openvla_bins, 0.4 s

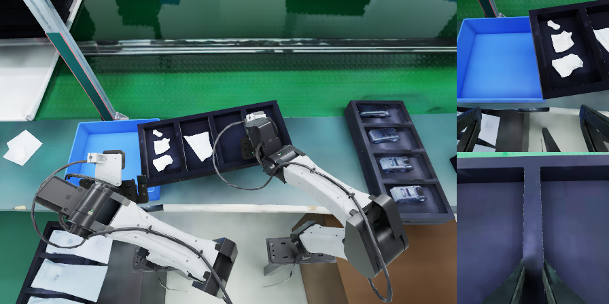R 75 -42 840, -17 -30 94, 98 -19 12, 16. L -268 75 650, -11 -26 96, 99 -6 9, 98. Camera 859, 1 -50 -86

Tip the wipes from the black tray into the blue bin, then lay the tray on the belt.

128 127 127 128 127 128 0 128 128 128 128 128 128 255
